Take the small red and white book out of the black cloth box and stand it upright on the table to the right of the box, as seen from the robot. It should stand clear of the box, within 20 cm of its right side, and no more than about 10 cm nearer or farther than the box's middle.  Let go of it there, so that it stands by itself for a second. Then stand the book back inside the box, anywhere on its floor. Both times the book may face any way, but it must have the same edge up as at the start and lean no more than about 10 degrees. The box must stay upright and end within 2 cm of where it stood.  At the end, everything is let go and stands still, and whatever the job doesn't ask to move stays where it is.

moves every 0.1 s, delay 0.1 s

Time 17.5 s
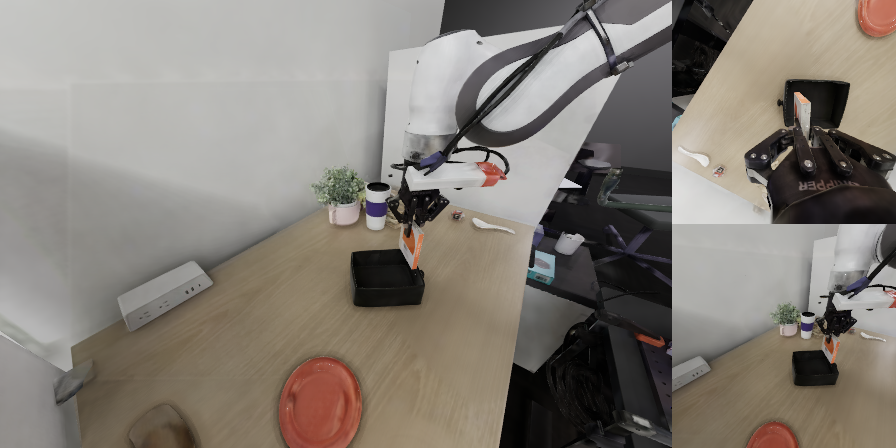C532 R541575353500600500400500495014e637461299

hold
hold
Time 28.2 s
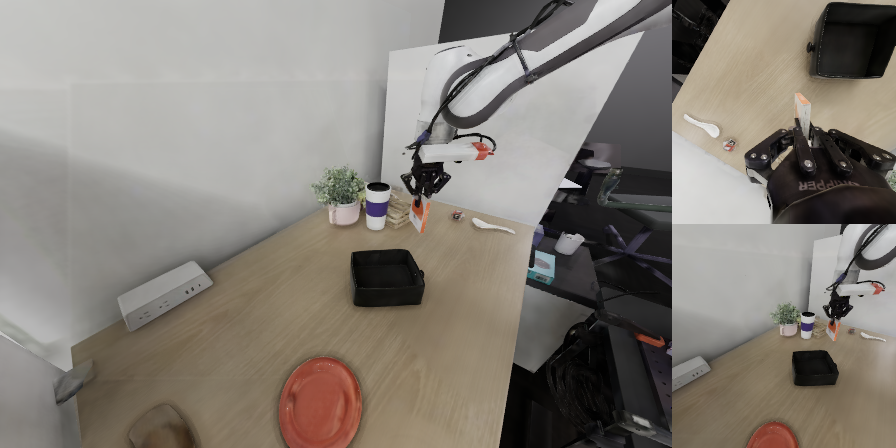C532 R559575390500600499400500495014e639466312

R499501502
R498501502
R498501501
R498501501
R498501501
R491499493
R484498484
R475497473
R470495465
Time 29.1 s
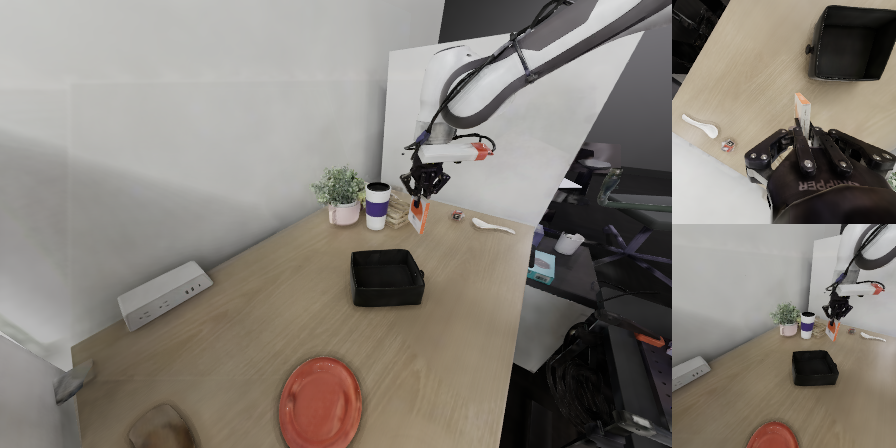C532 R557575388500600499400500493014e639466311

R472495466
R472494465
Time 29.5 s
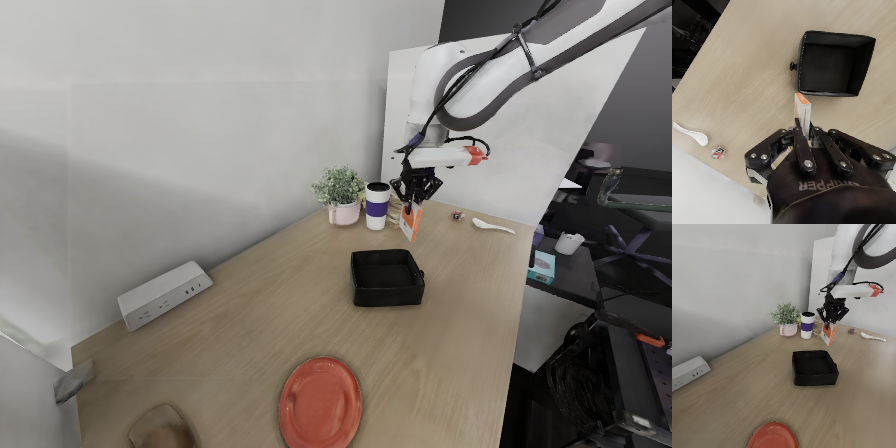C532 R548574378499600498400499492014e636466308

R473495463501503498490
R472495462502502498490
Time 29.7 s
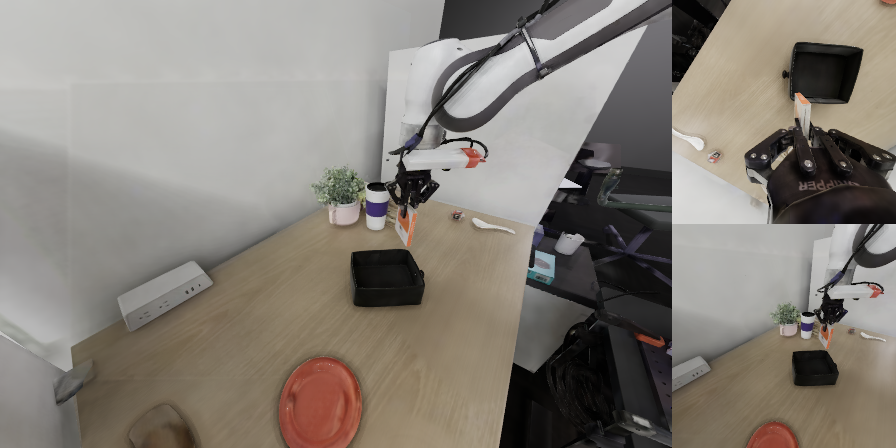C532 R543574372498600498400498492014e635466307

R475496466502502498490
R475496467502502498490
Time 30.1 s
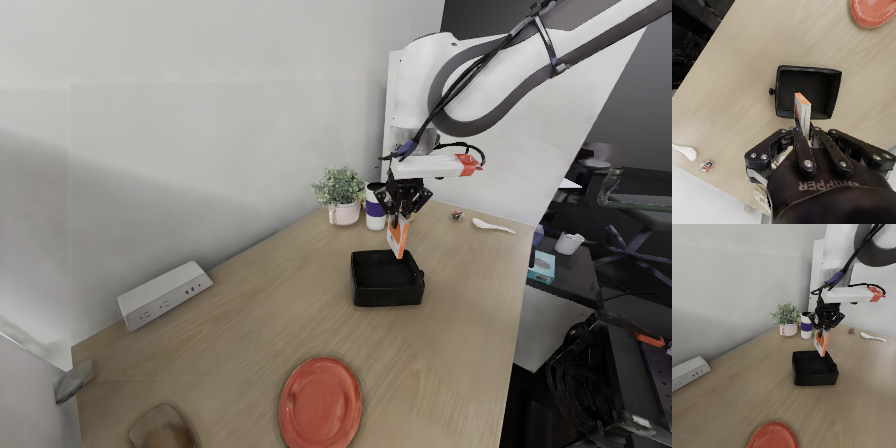C532 R535574360498600498400498492014e633466304

R484503484502503497490
R485508487503503497490
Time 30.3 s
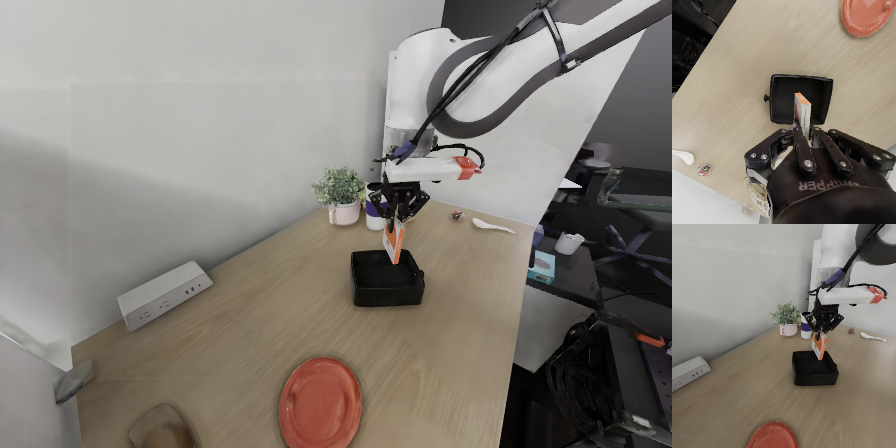C532 R531573355498600497400497492014e632466302

R488520491503502497490
R488531494502502497490
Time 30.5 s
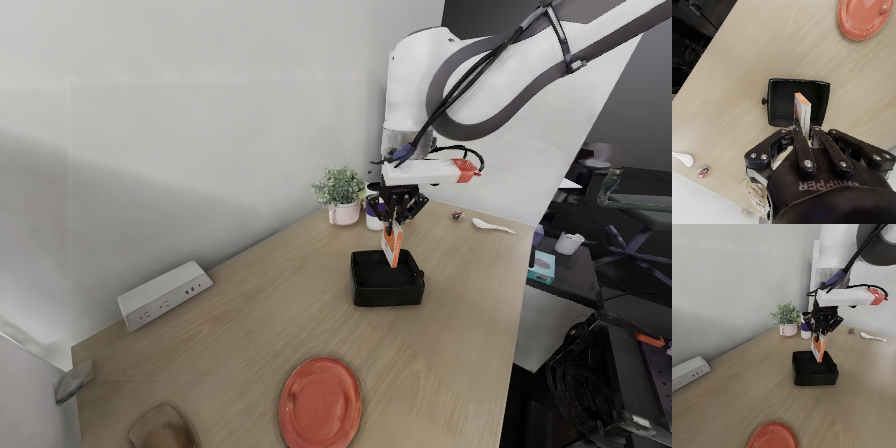C532 R530574353498600498400498492014e631466302

R490539499502502498490
R492542504503502499490
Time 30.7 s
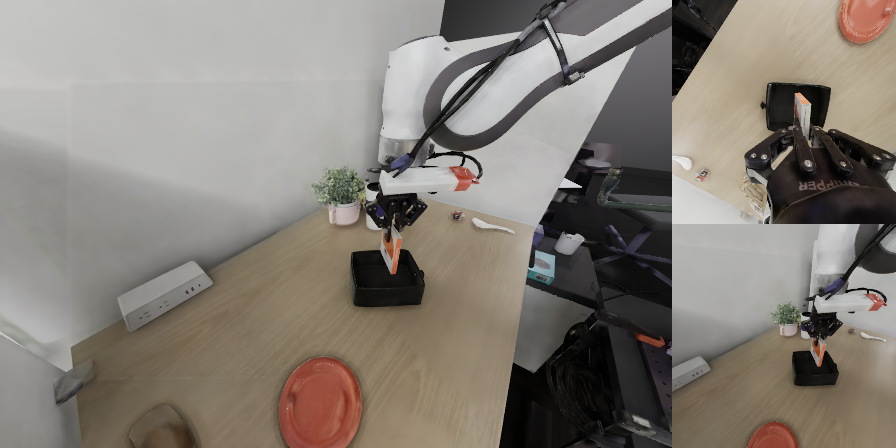C532 R529577351499600497400499492014e630467302

R493539506503502499490
R494530506503502499490
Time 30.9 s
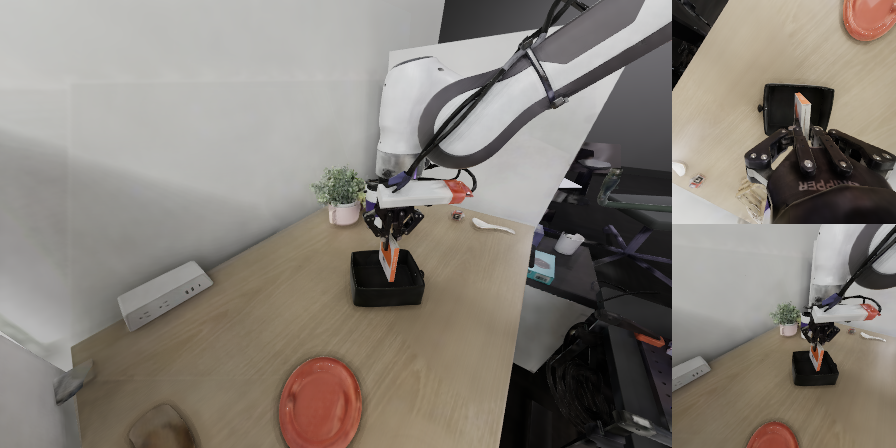C532 R529583350499600497400499492014e628469303

R495524505503502499490
R496519505503502499490
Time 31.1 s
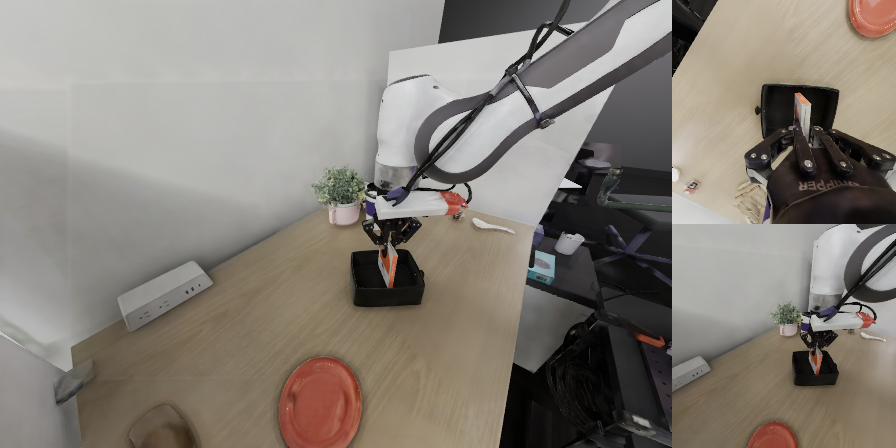C532 R529588350500600497400499492014e626471304

R496516505504502499490
R496515505504502499490
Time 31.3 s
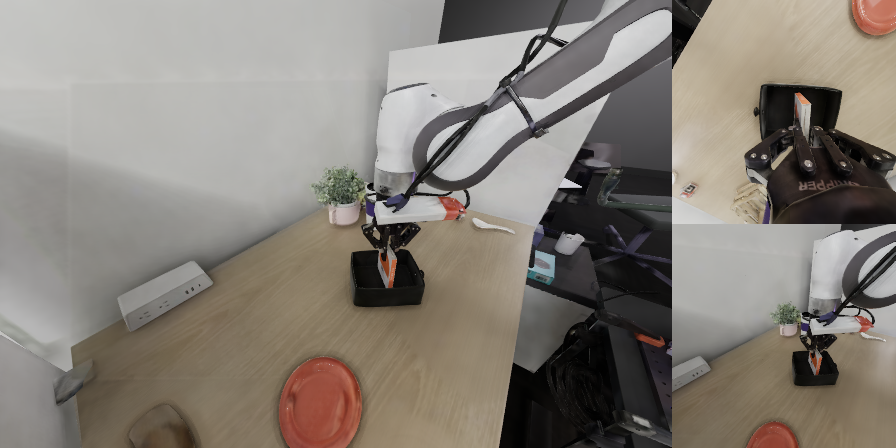C532 R528590350500600497400500492014e625472305

R496514505504502500490
R496514505503502500490
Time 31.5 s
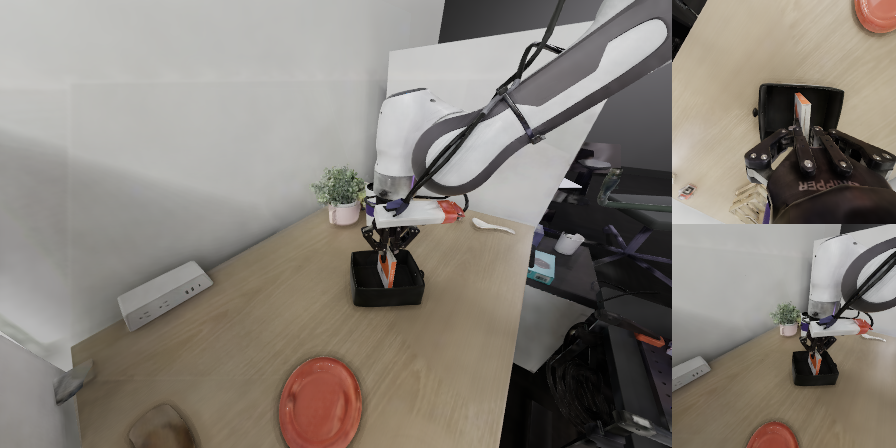C532 R528592351500600497400499492014e625473305

R497514504503502499490
R498514504503502499490
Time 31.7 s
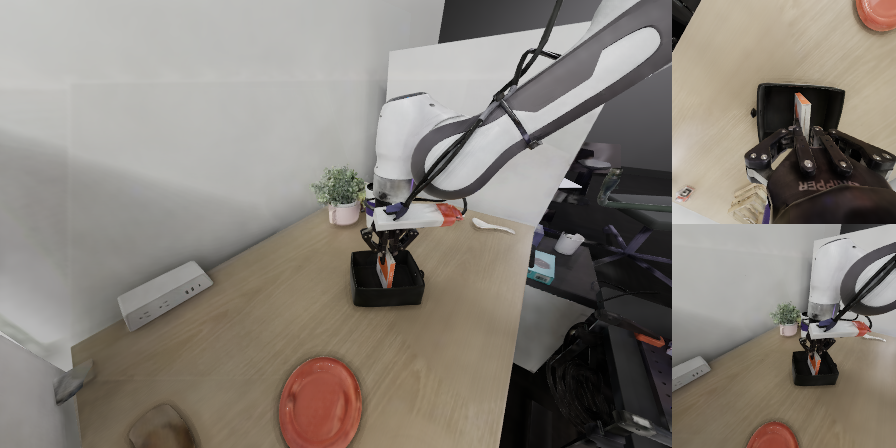C532 R528594351499600497400499492014e624473305

R498511504503502499490
R497508505503502499490
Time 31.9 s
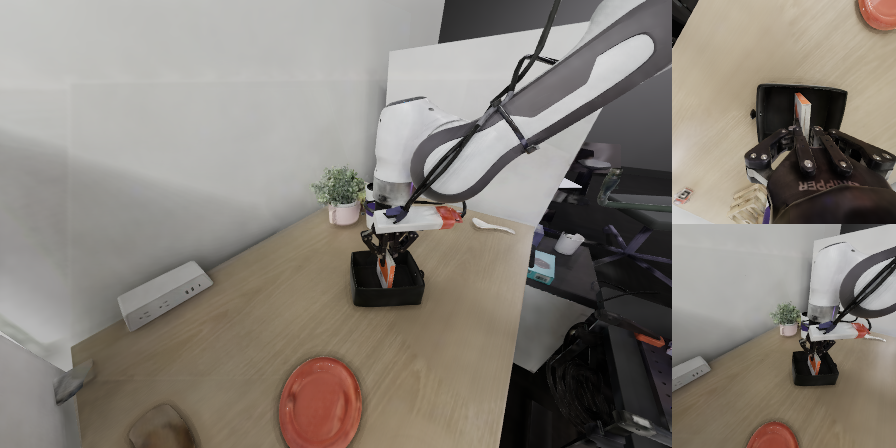C532 R528595351500600497400499492014e624474306

R498505505503502499490
R497503505503502499490
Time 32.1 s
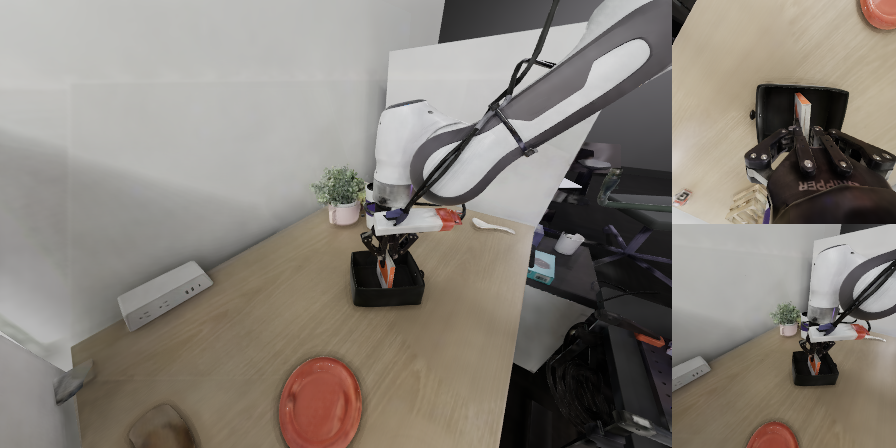C532 R528596350500600497400499492014e624474306

R497503505504502499490
R497503505504502499490
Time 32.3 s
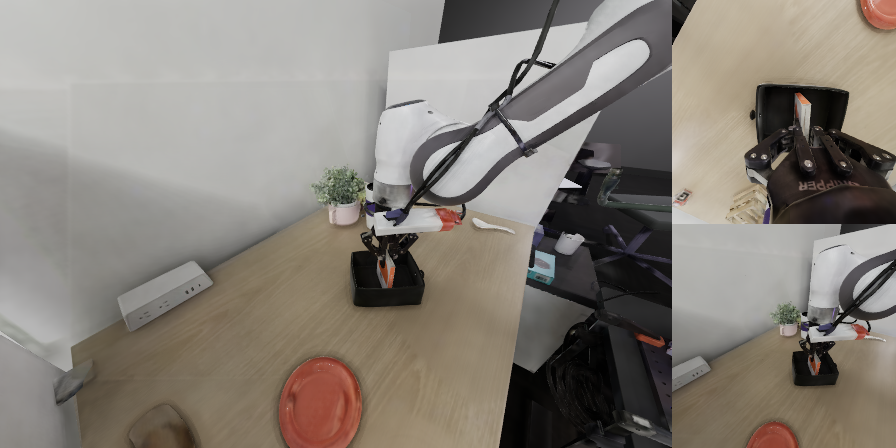C532 R528596351500600497400499492014e624474306

R497503504503502500490
R497503503
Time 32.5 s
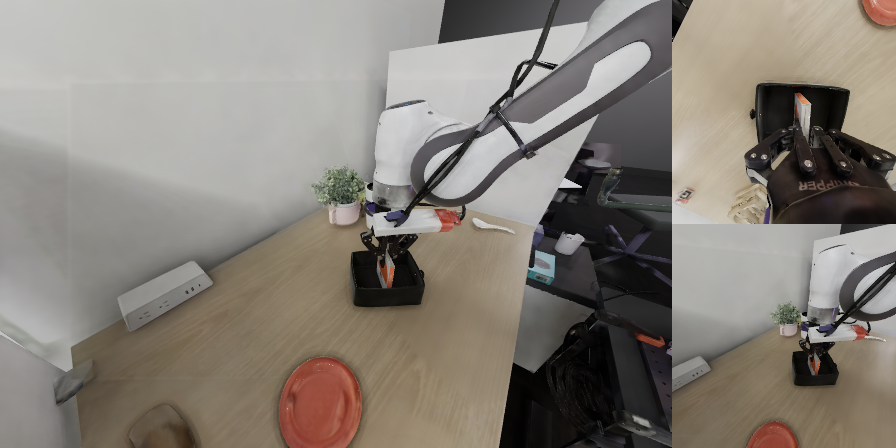C532 R528596351500600498400500493014e623474306

R498502503
R499502502
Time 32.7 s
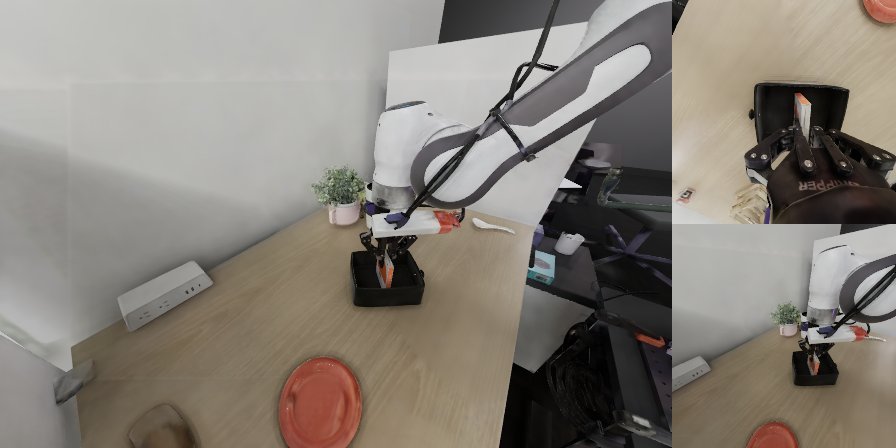C532 R528596351500600499400500494014e623475305

R500502502
R500502501
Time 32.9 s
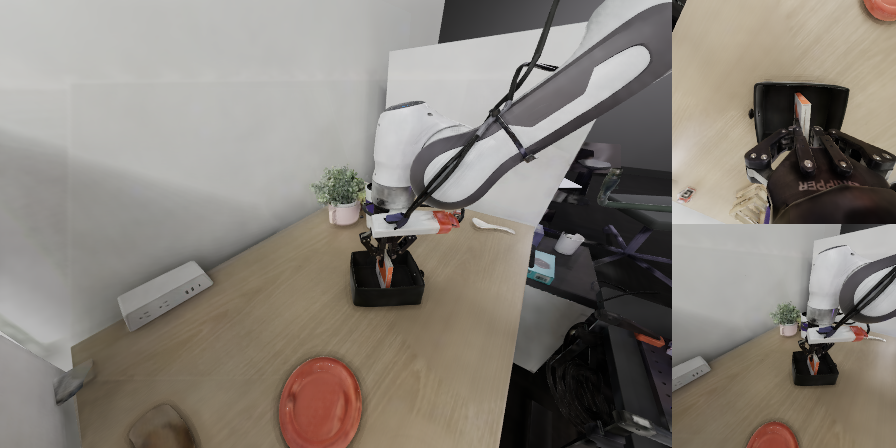C532 R527596352500600500400500494014e623475305

hold
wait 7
R500502500500500500526
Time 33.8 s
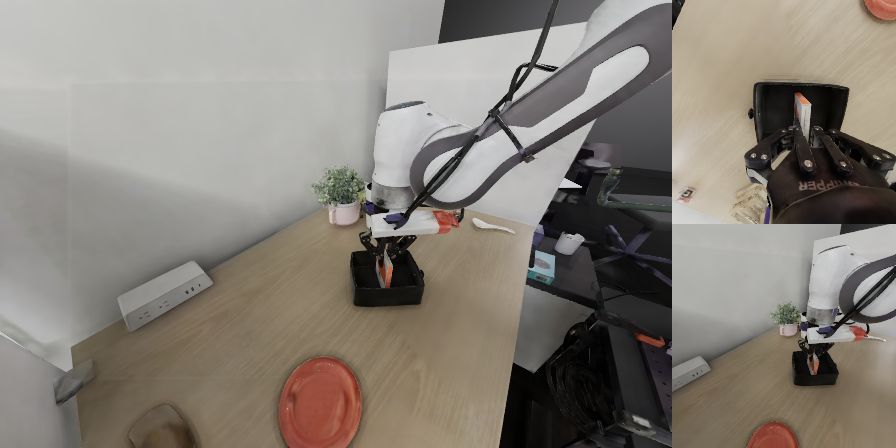C532 R527596352500600500400500494014e623475305

R500502500500500500526
R500502500500500500525
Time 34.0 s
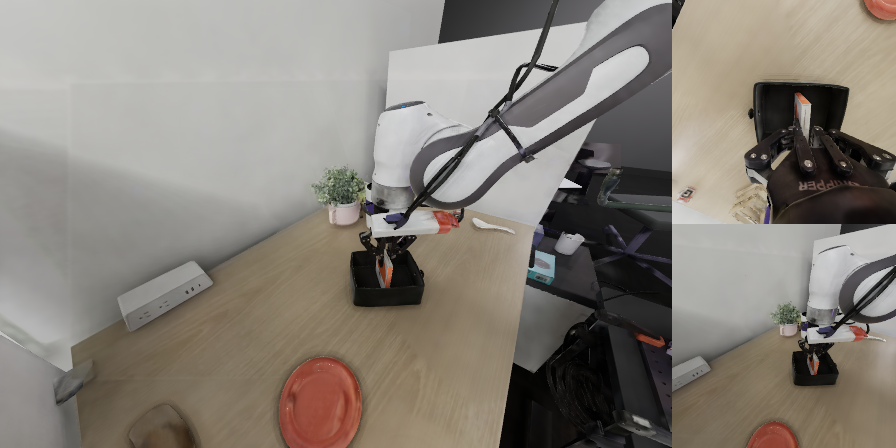C532 R527596352500600500400500494019e623475305

R500499500500500499516
R500494499500500500507
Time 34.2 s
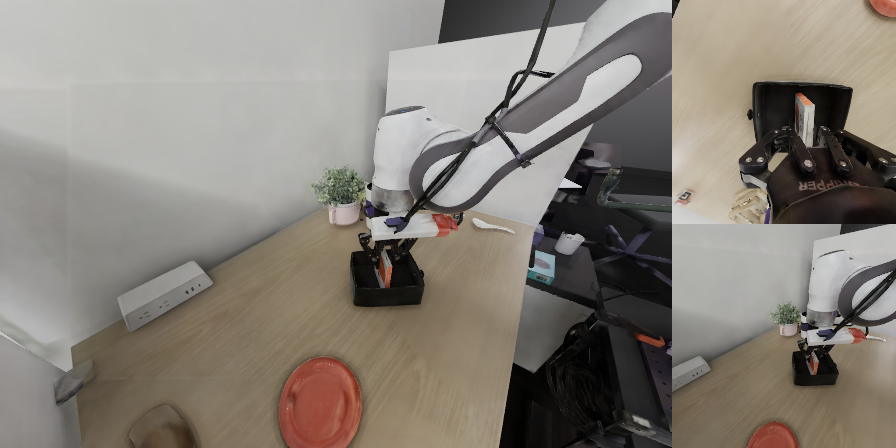C532 R528598352500600500400500495037e622476306

R499491499
R500492499
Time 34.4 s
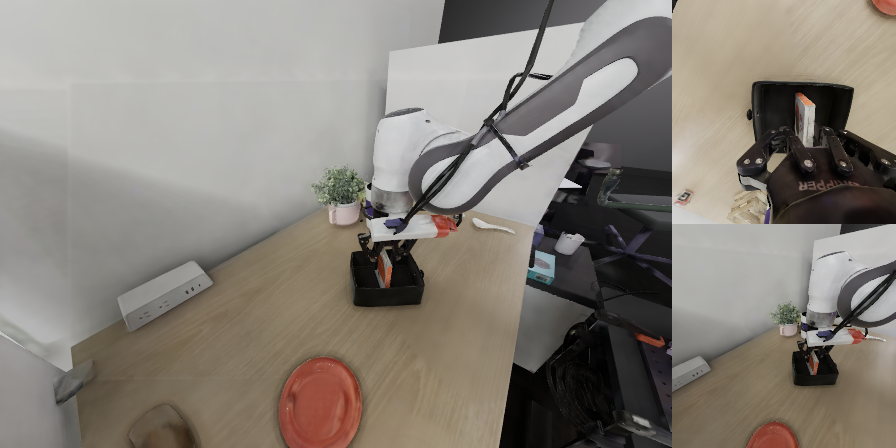C532 R527598352500600500400500494040e622476306

R502493498
R503495497
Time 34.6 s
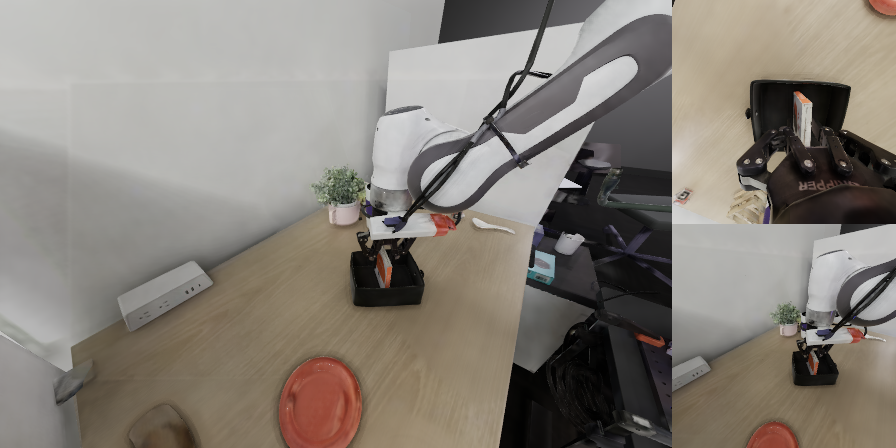C532 R527598353499600500400499494040e622476306

R504496497
R505498497
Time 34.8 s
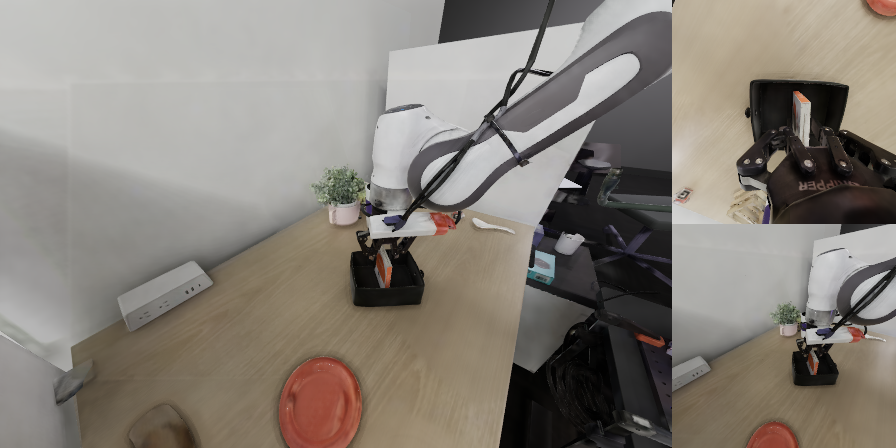C532 R526597353499600500400499494040e622476306

R505499497
R504491497499500499540
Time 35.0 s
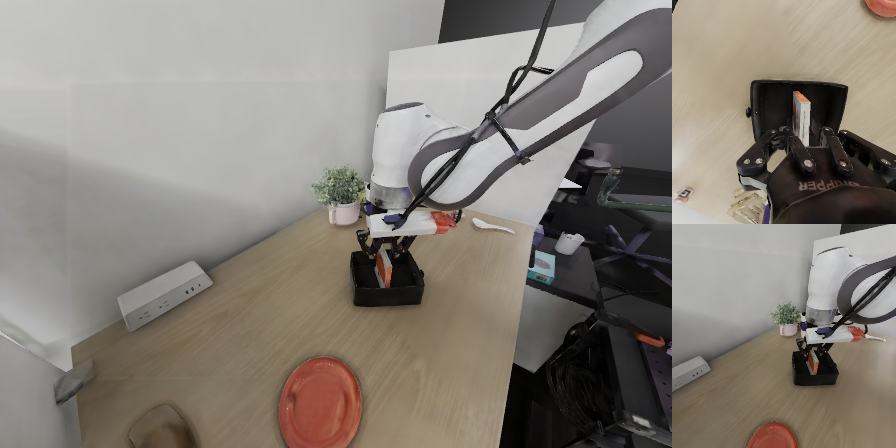C532 R527596352499600500400499494040e622475306

R503483497499500499540
R502471498499500500540
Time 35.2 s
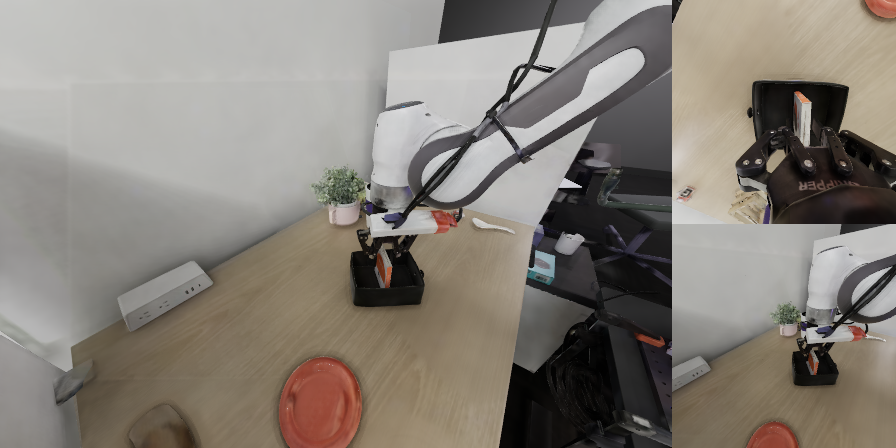C532 R527596352500600500400500494048e623475305

R501461498500500500536
R500453498499500500526
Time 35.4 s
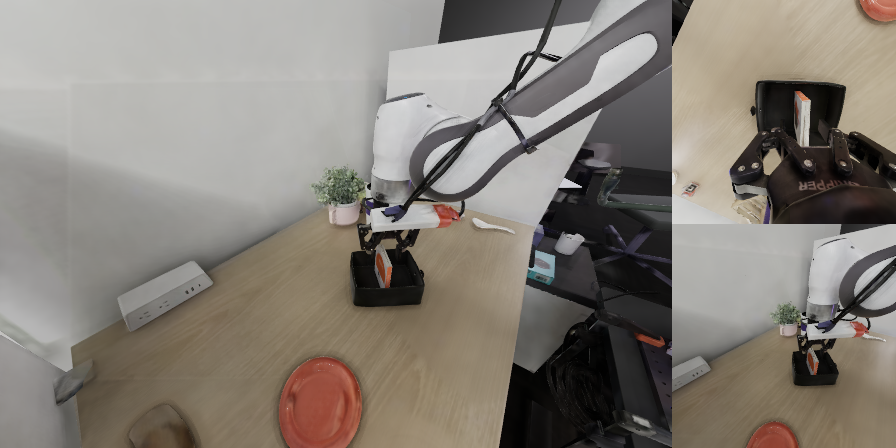C532 R528592352501600500400501494066e624473304

R500449498499500500518
R498451498499500501508
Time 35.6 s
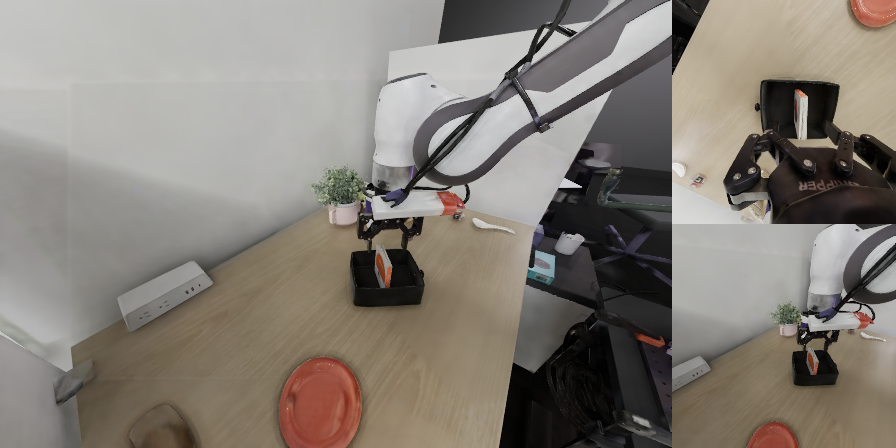C532 R528585352501600501400501494085e626471303

R497455497
R496472497
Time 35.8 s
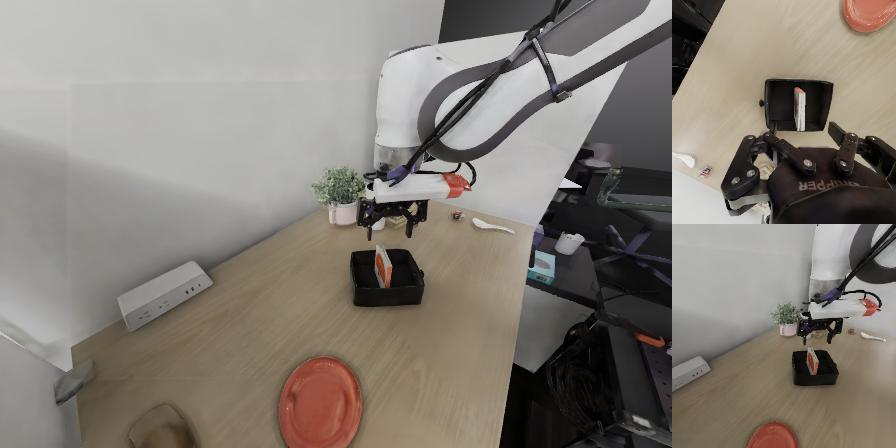C532 R529577353501600502400501495088e628468302

R495486497
R495498497
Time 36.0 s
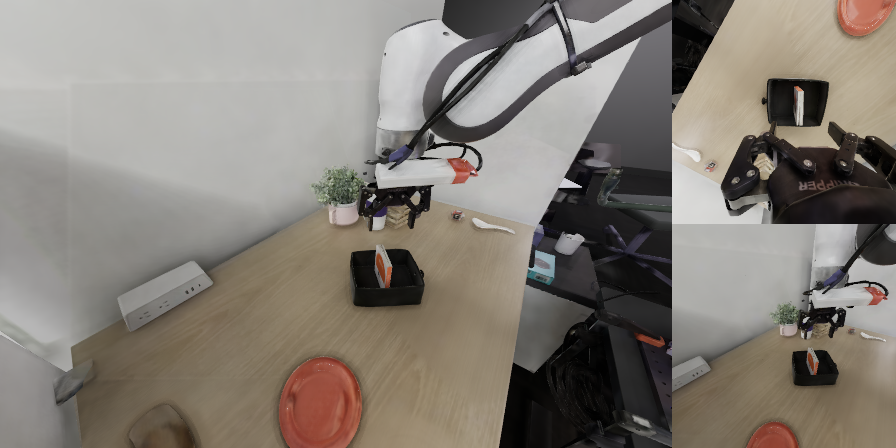C532 R529571352501600502400501495088e630466300

R494503497
R494504498
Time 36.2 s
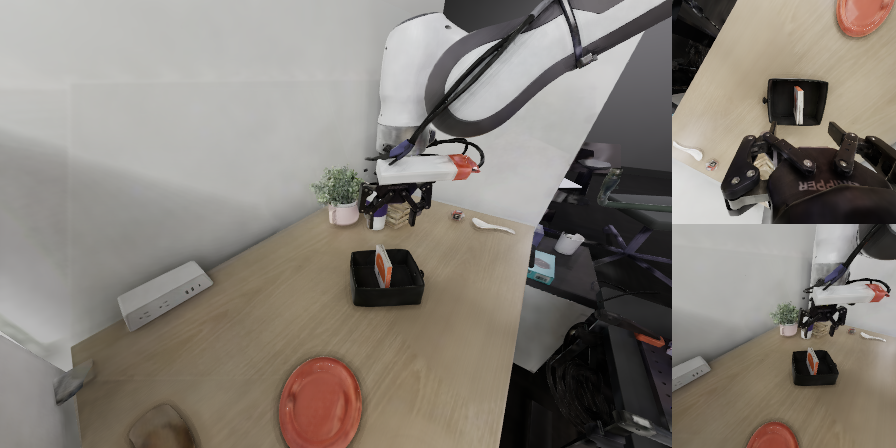C532 R529571352501600502400501495088e631466300

R494504498
R494504499
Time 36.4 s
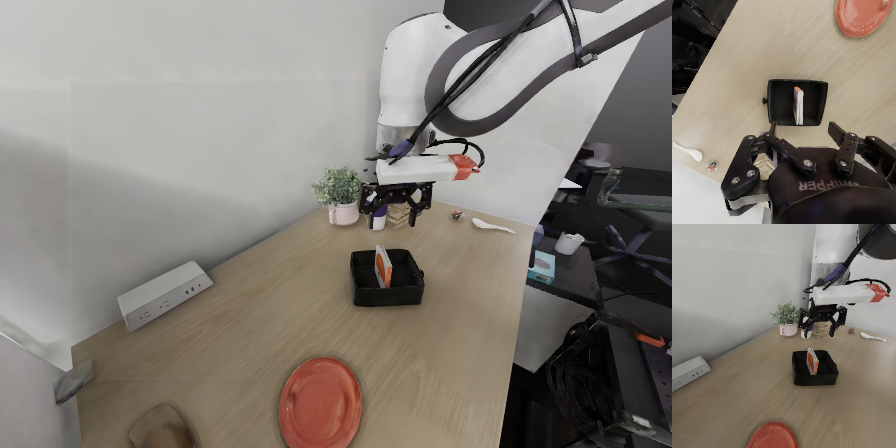C532 R529571352501600501400501495088e630466300

R494503500
R495502502
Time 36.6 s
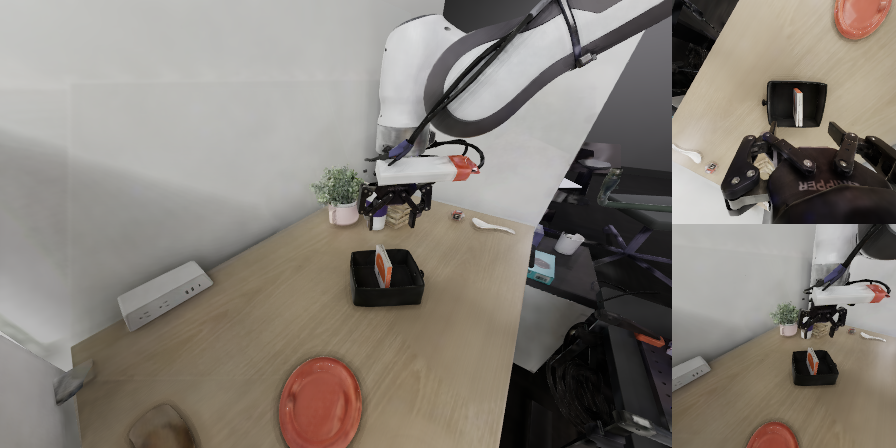C532 R529571351501600500400501495088e630466300

R496501502
R498500503
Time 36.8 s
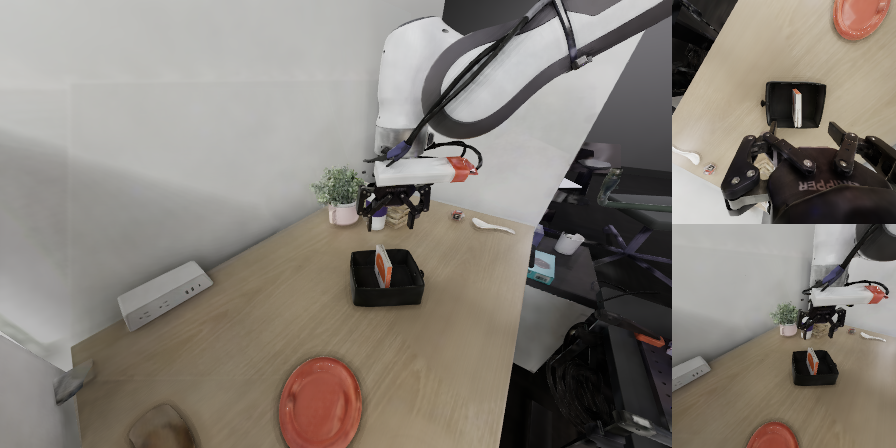C532 R528572351500600500400500495088e630466301

R499500502
hold
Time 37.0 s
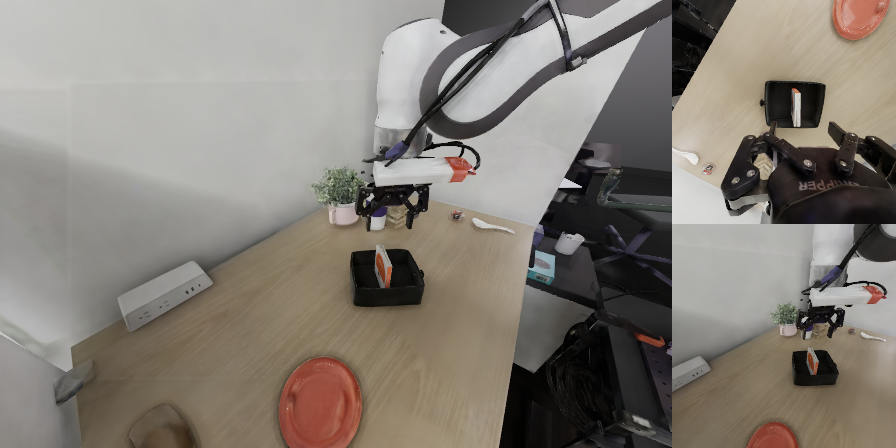C532 R527572352500600500400500495088e630467301

hold
hold
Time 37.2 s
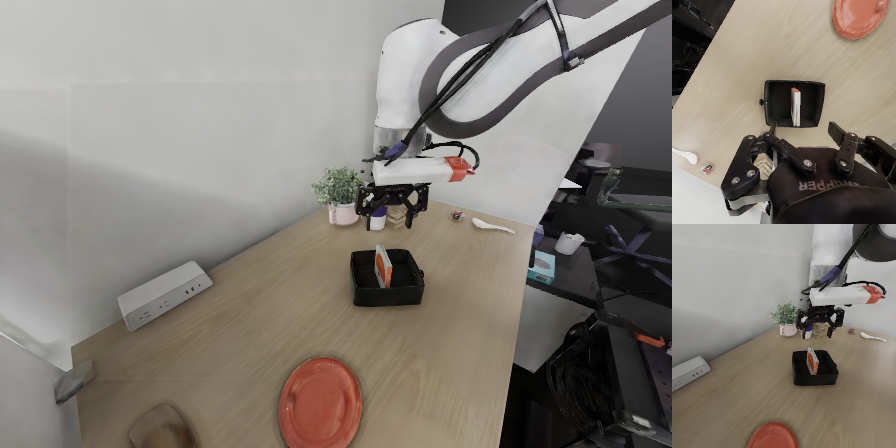C532 R527572352500600500400500494088e629467301

hold
hold
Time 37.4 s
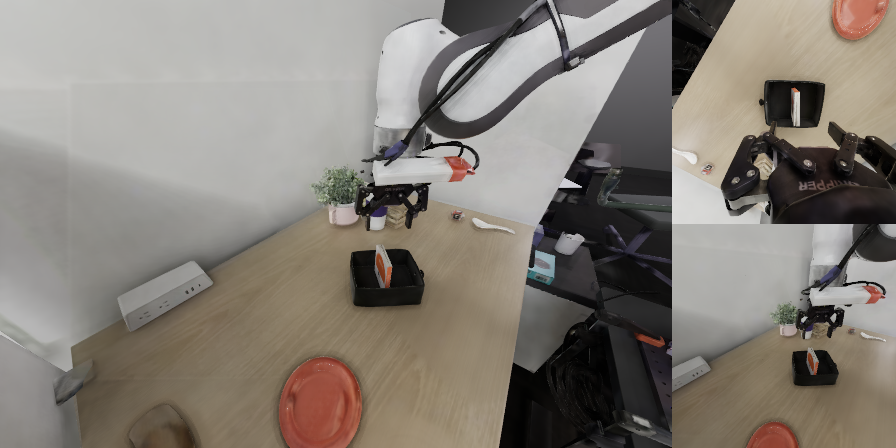C532 R527572352500600500400500494088e629467301

hold
hold
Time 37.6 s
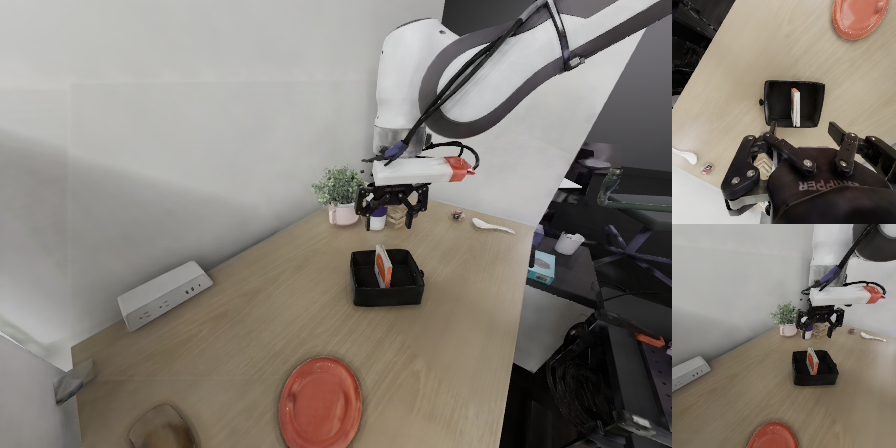C532 R527572352500600500400500494088e629467301

hold
hold
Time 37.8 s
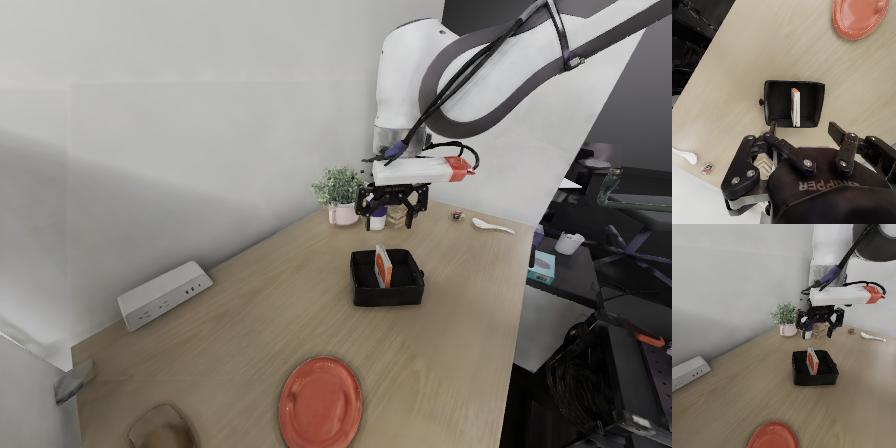C532 R527572352500600500400500494088e629467301

hold
hold
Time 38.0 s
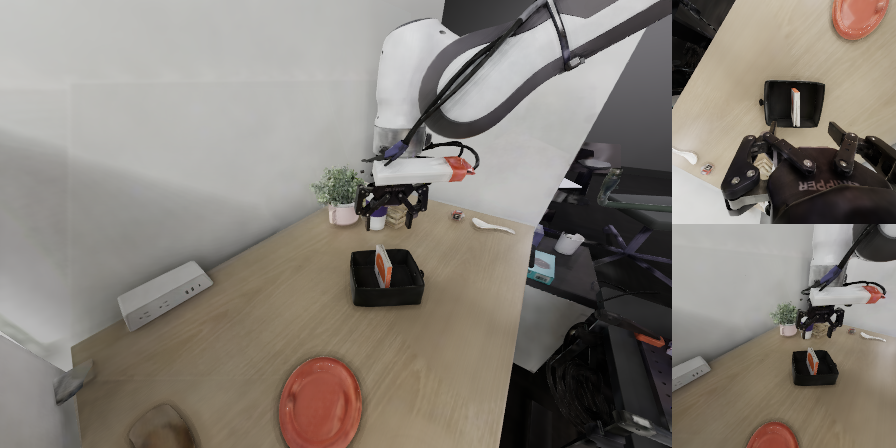C532 R527572352500600500400500494088e629467301

hold
hold
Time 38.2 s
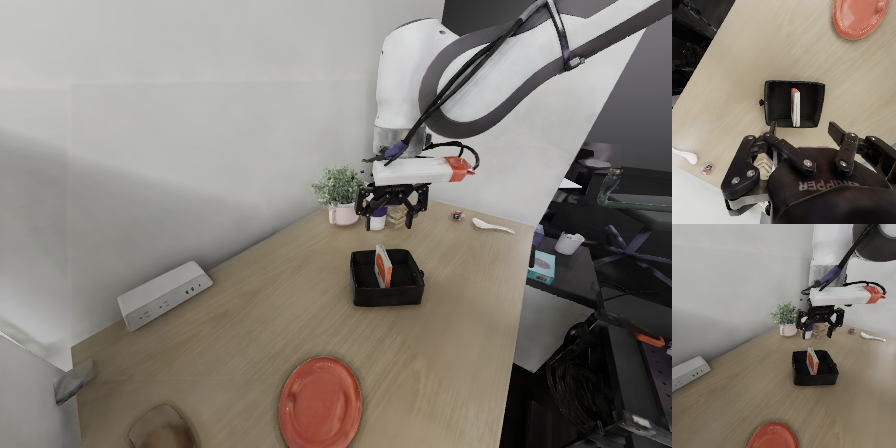C532 R527572352500600500400500494088e629467301

done
